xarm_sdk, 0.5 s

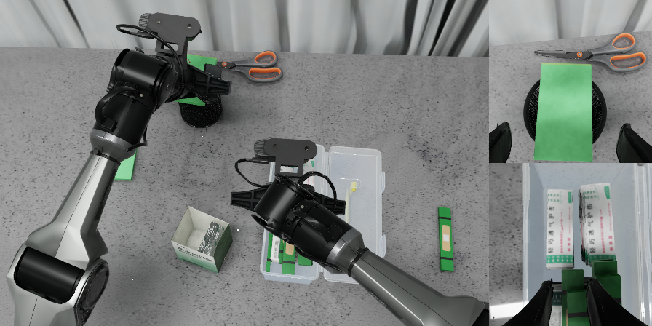R 332 -36 75, 44 -8 -89, -7 -100 5, 23. L 513 137 164, 66 -10 -75, -15 -99 0, 75. Camera 3 5 859, 45 4 -89, 4 -100 -2
right.set_servo_cartesian([331.6, -35.7, 75.3, 176.8, -26.4, -2.4])
right.set_gripper_position(196)
left.set_servo_cartesian([512.6, 136.7, 163.5, 180.0, -41.5, -8.4])
left.set_gripper_position(644)

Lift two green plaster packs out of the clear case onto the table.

right.set_servo_cartesian([340.3, -38.3, 76.4, 175.9, -27.3, -2.0])
right.set_gripper_position(205)
left.set_servo_cartesian([512.5, 136.7, 163.6, 180.0, -41.5, -8.5])
left.set_gripper_position(636)
